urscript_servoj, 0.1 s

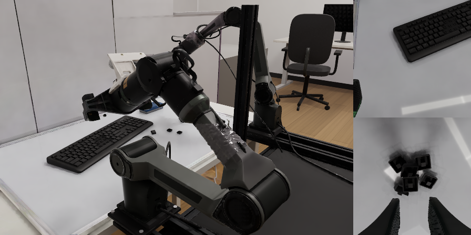R joints 17 106 -65 -8 56 -33, 313 -240 77, -4 -13 -99, 82 -57 4, 24. L joints -2 -3 -29 -4 67 8, 103 291 253, 83 -10 -55, -15 -99 -5, 100. Camera -427 667 480, 61 -70 -36, -75 -66 0
servoj([0.2951, 1.8511, -1.1302, -0.1462, 0.9743, -0.5844]) # right
rq_move(194) # right
servoj([-0.0397, -0.0467, -0.5021, -0.0722, 1.1628, 0.1334]) # left
rq_move(0) # left

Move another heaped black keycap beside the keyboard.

servoj([0.2958, 1.8921, -1.1317, -0.1470, 0.9644, -0.5966]) # right
rq_move(195) # right
